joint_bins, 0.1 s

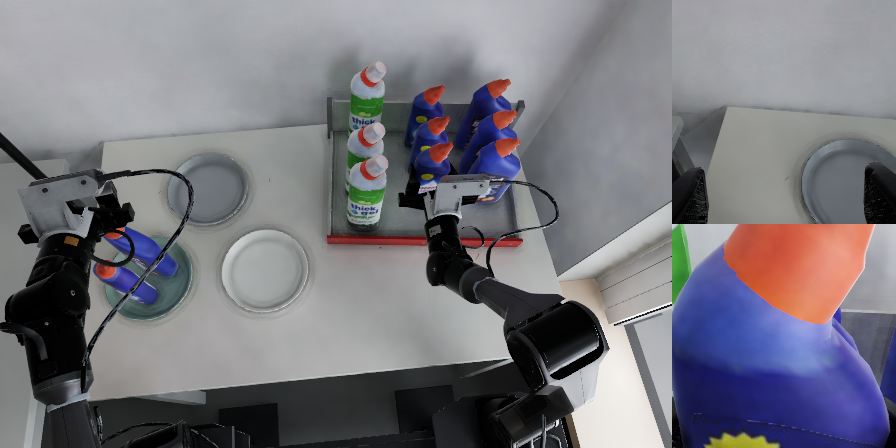R joints 20 104 -43 31 -48 -17, 454 -205 166, 98 -1 -20, -1 -100 -3, 68. L joints 15 63 -65 -19 31 16, 354 353 346, 87 14 -47, 16 -99 0, 65. Camera 18 12 974, 39 -3 -92, -8 -100 0

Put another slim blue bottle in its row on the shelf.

130 133 126 133 124 126 121 128 128 128 128 128 128 181
